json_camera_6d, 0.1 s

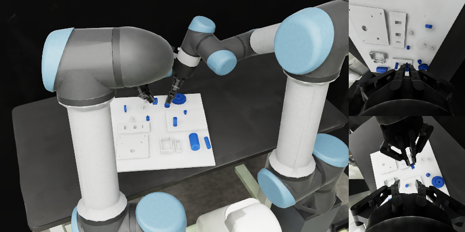R -12 -73 1287, -35 71 61, 20 -58 79, 46. L -90 -69 1322, 43 61 66, -18 -66 73, 10. Camera 974, 0 -73 -68
{"right": {"position": [-0.012, -0.073, 1.287], "rotation": [-0.917, -0.394, -0.063, 0.196, -0.582, 0.789], "gripper": 0.046}, "left": {"position": [-0.090, -0.069, 1.322], "rotation": [-0.883, 0.432, 0.181, -0.177, -0.665, 0.726], "gripper": 0.010}}

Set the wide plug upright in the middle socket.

{"right": {"position": [-0.001, -0.049, 1.284], "rotation": [-0.878, -0.464, 0.121, 0.377, -0.511, 0.772], "gripper": 0.046}, "left": {"position": [-0.090, -0.069, 1.322], "rotation": [-0.884, 0.433, 0.179, -0.178, -0.664, 0.726], "gripper": 0.000}}
